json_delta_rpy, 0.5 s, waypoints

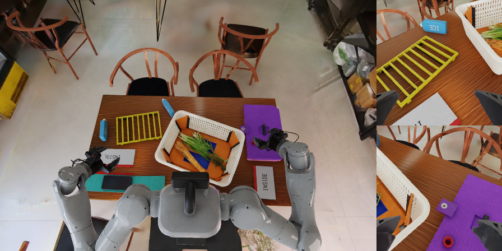R 369 -352 266, 69 32 -64, 45 -89 3, 79. L 255 399 248, 70 -39 -60, -56 -82 -12, 79. Camera -129 -13 1305, 46 3 -89, 4 -100 -2

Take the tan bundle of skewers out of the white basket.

{"right": {"position": {"x": 8.0, "y": 146.0, "z": -31.9}, "rotation": {"roll": -6.8, "pitch": 14.5, "yaw": 6.8}, "grip": 0.89}, "left": {"position": {"x": -8.4, "y": -32.9, "z": -46.9}, "rotation": {"roll": 16.4, "pitch": 2.8, "yaw": -32.2}}}
